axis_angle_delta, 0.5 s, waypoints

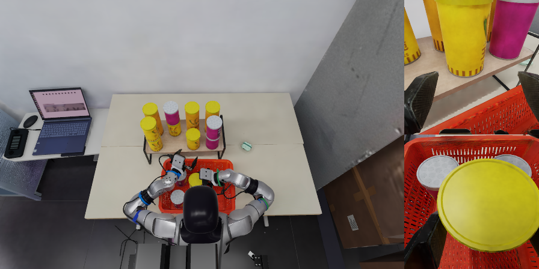R 215 19 137, 5 82 -57, 100 -5 1, 67. L 335 57 191, 85 -49 -18, -50 -87 -1, 81. Camera -129 11 1174, 50 -2 -86, -3 -100 1

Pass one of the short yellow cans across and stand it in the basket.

right position: -0.5 1.4 -1.7; rotation: -0.74 0.66 -0.12 0.7; gripper: 5.4
left position: 1.7 0.0 -0.9; rotation: 0.28 0.51 0.81 4.4; gripper: 8.1
